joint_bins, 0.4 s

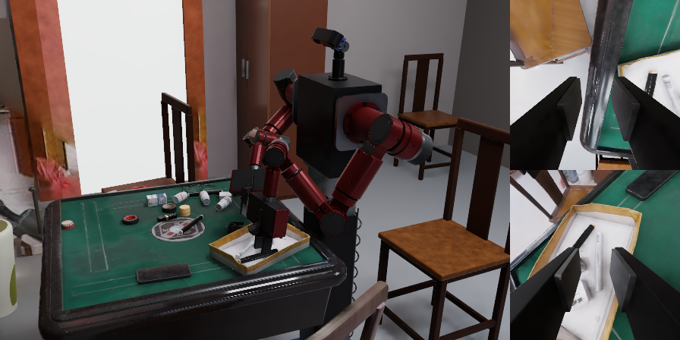R joints 151 -118 14 64 34 -65 -135, 382 127 126, 35 55 -76, 71 -68 -17, 29. L joints -118 -96 116 -113 -4 134 -39, 424 372 125, 13 2 -99, 17 -99 1, 30. Camera 899 1615 850, -32 -88 -34, -94 34 0

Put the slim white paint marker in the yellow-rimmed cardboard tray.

done
